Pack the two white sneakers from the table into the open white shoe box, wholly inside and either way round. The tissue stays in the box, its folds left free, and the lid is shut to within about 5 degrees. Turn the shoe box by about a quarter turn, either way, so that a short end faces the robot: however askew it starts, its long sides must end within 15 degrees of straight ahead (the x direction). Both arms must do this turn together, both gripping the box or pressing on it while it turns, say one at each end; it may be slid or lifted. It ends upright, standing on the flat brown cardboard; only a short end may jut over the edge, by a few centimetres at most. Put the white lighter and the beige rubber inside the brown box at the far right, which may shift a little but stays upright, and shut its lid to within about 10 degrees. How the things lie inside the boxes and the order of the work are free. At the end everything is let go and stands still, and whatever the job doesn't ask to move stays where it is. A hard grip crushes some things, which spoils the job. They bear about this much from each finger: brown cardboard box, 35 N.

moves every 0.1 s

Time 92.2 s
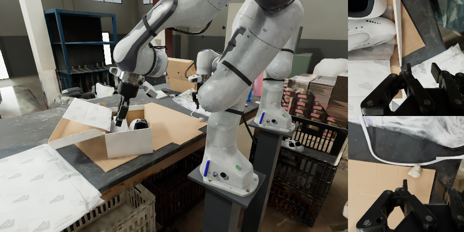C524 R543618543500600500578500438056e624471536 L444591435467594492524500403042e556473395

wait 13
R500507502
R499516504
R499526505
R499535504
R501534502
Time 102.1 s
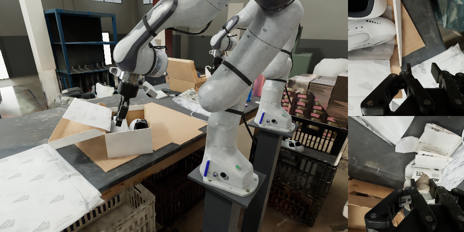C524 R574594644486599501453494412028e632472552 L444591435467594492524500403042e556473395

R498506563497523502490
R495506560497521502490
R489508561497518502490
R484509561497515502490
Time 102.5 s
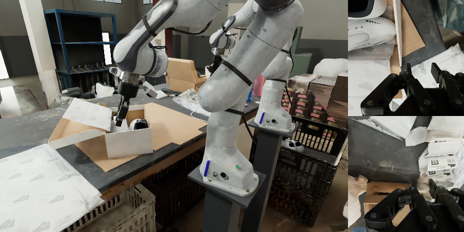C524 R575592658484599503436492424028e628474559 L444591435467594492524500403042e556473395

R482510558497512502490
R476512558497509502490
R472513558497507501490
R469514557497505501490
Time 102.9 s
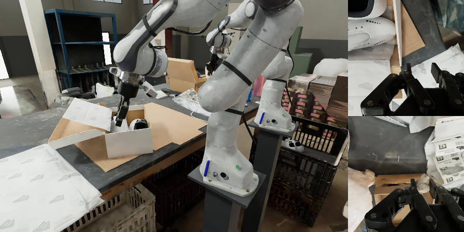C524 R571590670483599502429490430028e622478567 L444591435467594492524500403042e556473395

R464515557497503501490
R461516557497501502490
R459517556497500502490
R458518556497500502490
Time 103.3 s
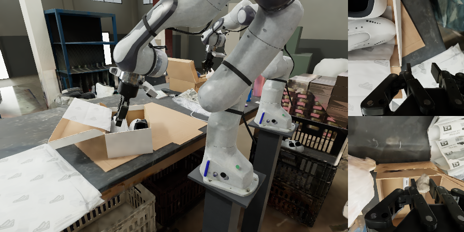C524 R564590681484599500428488432028e615485576 L444591435467594492524500403042e556473395

R457519556498500502490
R456519556498500503490
R455520556498500503490
R455521555497499503490
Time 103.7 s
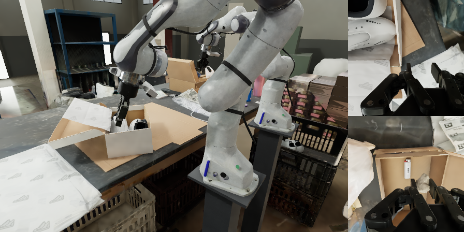C524 R556589692484599499427487432028e610494584 L444591435467594492524500403042e556473395

R456522553497499503490
R456532550497499504490
R457541548498499504490
R463542538499498504490
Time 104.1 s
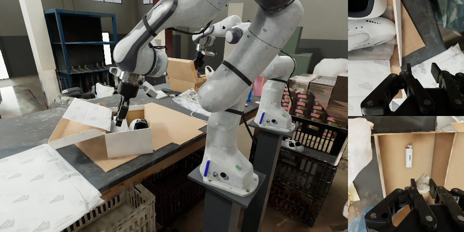C524 R547591704484599497427486434028e605511597 L444591435467594492524500403042e556473395

R469552528499498504490
R473559519499498504490
R475559512499498504490
R477562508499498504490
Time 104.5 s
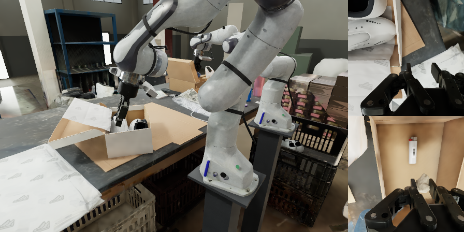C524 R543603709484599496427486433028e604525603 L444591435467594492524500403042e556473395

R479564506500498504490
R480563505500498505490
R482551506501499505490
R483547506501499505490
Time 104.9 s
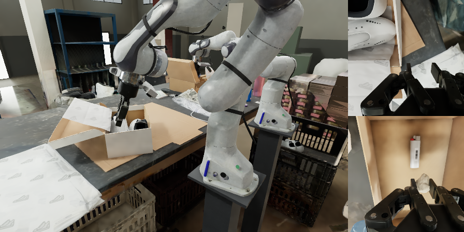C524 R542615709485599495427485433028e603532605 L444591435467594492524500403042e556473395

R484543506501499505490
R483541505501498505490
R483541505501498505490
R484539505501498505490
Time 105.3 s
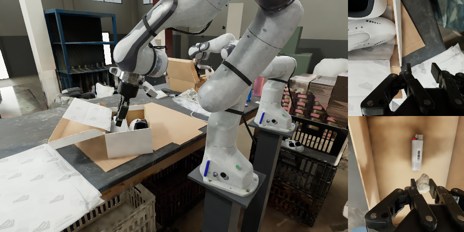C524 R541620709485599495427485433028e603536605 L444591435467594492524500403042e556473395

R485537505501499505490
R486532505502499505490
R486530505502499504490
R485530504501499504490e499530503
